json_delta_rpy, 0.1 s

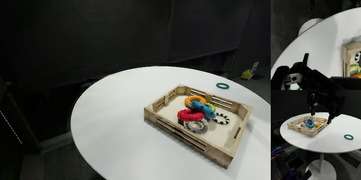R 378 -126 177, 4 20 -98, -12 97 19, 88. Camera 287 553 369, 77 -41 -49, -49 -87 -4

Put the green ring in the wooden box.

{"arm": {"position": {"x": 6.9, "y": -1.4, "z": -3.0}, "rotation": {"roll": -0.4, "pitch": 0.0, "yaw": 0.2}}}
